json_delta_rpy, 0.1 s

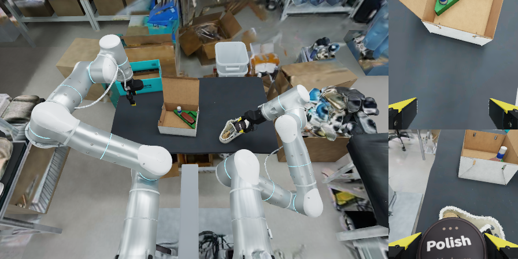R 588 -289 170, 6 61 -79, 100 2 8, 70. L 739 392 270, 0 0 -100, -99 -12 0, 85. Camera -117 -18 1266, 53 2 -85, 0 -100 -2

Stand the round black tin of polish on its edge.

{"right": {"position": {"x": 4.6, "y": 1.2, "z": 1.3}, "rotation": {"roll": -2.2, "pitch": -0.8, "yaw": 0.5}, "grip": 0.34}, "left": {"grip": 1.00}}
